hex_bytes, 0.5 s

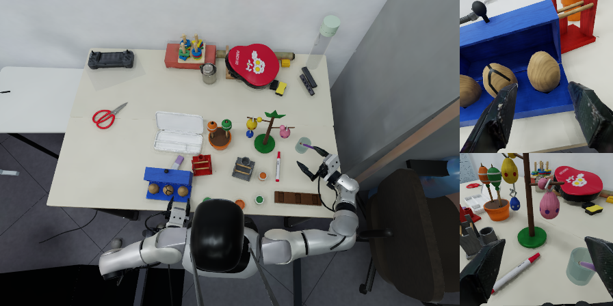R 279 853 313, -67 17 73, 74 1 67, 82. L -191 958 170, 10 26 96, 96 24 -16, 52. Camera 1004, 0 94 35, 100 0 0

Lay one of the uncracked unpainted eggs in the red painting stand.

8008008008008008000027F18098F28008008005EF
